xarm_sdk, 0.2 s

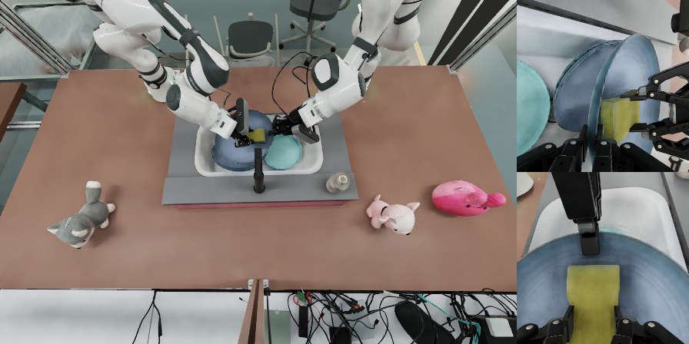R 411 -16 217, -10 58 -81, 99 5 -9, 43. L 403 66 230, 4 -71 -70, 2 -70 71, 13. Camera 826 24 937, -34 -2 -94, 0 100 -2
right.set_servo_cartesian([410.9, -15.7, 216.5, -173.7, -35.9, 88.9])
right.set_gripper_position(415)
left.set_servo_cartesian([403.2, 65.8, 229.7, 134.7, -1.0, 2.3])
left.set_gripper_position(123)

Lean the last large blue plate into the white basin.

right.set_servo_cartesian([409.9, -36.9, 247.6, -174.2, -34.4, 89.8])
right.set_gripper_position(44)
left.set_servo_cartesian([395.6, 66.8, 222.9, 135.1, -0.2, 2.2])
left.set_gripper_position(1)
